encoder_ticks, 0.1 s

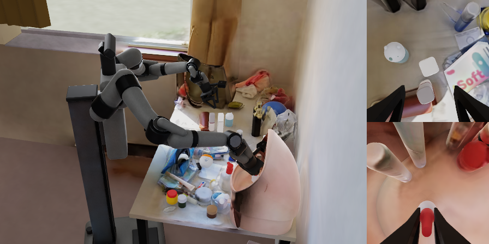R joints -50 53 -47 -77 48 40 -28, 567 -318 169, 46 27 -85, 51 -86 0, 15. L joints -17 47 -9 -119 54 74 2, 504 227 176, 47 -22 -86, -41 -91 1, 57. Camera 97 -1530 1287, 11 82 -56, 99 -13 0
1477,2651,1512,1177,2595,2503,1734,15,1857,2582,1947,699,2666,2893,2071,57

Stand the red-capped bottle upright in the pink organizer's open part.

1482,2643,1515,1186,2586,2493,1729,0,1846,2565,1942,710,2666,2907,2084,56
